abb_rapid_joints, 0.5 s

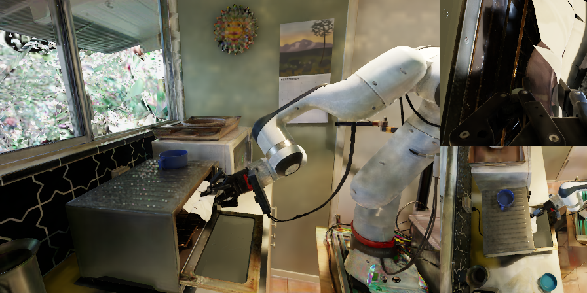R joints -27 -30 46 -155 144 147 -45, 509 177 183, 81 46 -37, 31 20 93, 34. Camera 224 762 512, 36 -91 -23, -93 -36 -3
MoveAbsJ [-26.7,-29.6,46.2,-154.6,143.6,146.7,-44.8], vmax, fine, tool0;
g_MoveTo 34.0;

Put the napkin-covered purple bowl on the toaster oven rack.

MoveAbsJ [-31.4,-26.6,47.5,-159.9,158.1,126.9,-59.4], vmax, fine, tool0;
g_MoveTo 37.1;
